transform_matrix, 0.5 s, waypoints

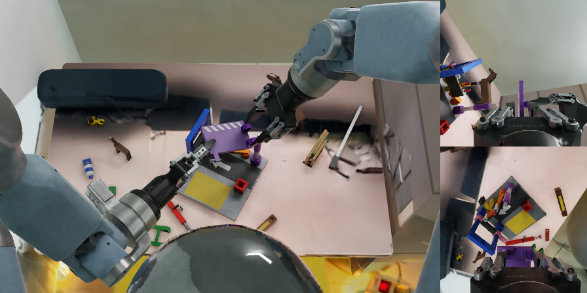R 486 -108 250, -5 47 -88, -98 -20 -6, 42. L 467 -24 256, 68 -69 -24, 1 -33 95, 22. Camera 5 8 1215, 43 -5 -90, -11 -99 0
right matrix: 0.205 -0.978 -0.046 0.486 -0.858 -0.203 0.472 -0.108 -0.471 -0.057 -0.880 0.250; gripper: 0.042
left matrix: 0.733 0.006 0.680 0.467 0.644 -0.327 -0.691 -0.024 0.218 0.945 -0.244 0.256; gripper: 0.022

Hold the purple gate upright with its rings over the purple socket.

right matrix: 0.205 -0.978 -0.046 0.486 -0.858 -0.202 0.472 -0.109 -0.471 -0.057 -0.881 0.250; gripper: 0.000
left matrix: 0.733 0.005 0.680 0.468 0.644 -0.326 -0.692 -0.026 0.218 0.945 -0.242 0.257; gripper: 0.000
